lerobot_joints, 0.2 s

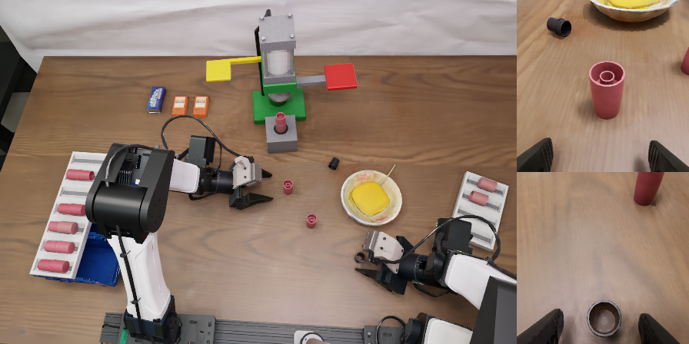R joints -15 79 14 -19 -50 -83, 171 -162 27, 26 73 -64, 94 -33 0, 51. L joints -7 122 50 6 63 63, 337 60 23, 9 -91 -41, -100 -9 0, 58. Camera -6 -4 856, 41 10 -90, 6 -100 -8
{"right_j1.pos": -14.9, "right_j2.pos": 79.5, "right_j3.pos": 13.6, "right_j4.pos": -19.2, "right_j5.pos": -50.2, "right_j6.pos": -83.5, "right_grip.pos": 55, "left_j1.pos": -7.4, "left_j2.pos": 121.8, "left_j3.pos": 50.3, "left_j4.pos": 6.2, "left_j5.pos": 63.3, "left_j6.pos": 63.1, "left_grip.pos": 62}

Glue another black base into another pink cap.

{"right_j1.pos": -14.8, "right_j2.pos": 79.5, "right_j3.pos": 13.3, "right_j4.pos": -18.9, "right_j5.pos": -50.2, "right_j6.pos": -83.3, "right_grip.pos": 56, "left_j1.pos": -7.4, "left_j2.pos": 121.8, "left_j3.pos": 50.3, "left_j4.pos": 6.2, "left_j5.pos": 63.3, "left_j6.pos": 63.1, "left_grip.pos": 62}
